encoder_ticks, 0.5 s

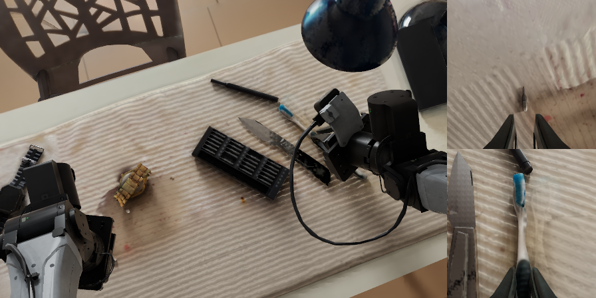R joints -2 97 36 11 -19 -20, 374 -191 24, 61 30 -73, 42 -91 -2, 13. L joints -1 101 65 -54 0 -65, 304 224 49, 0 -1 -100, 90 -43 1, 16. Camera 159 71 824, 30 -11 -95, -35 -94 0
2022,3156,2457,2172,1834,1821,13,2039,3196,2786,1436,2053,1307,16

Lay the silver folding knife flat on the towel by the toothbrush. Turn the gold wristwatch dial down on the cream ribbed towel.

2008,3136,2465,2143,1851,1824,9,2039,3196,2786,1436,2053,1307,15
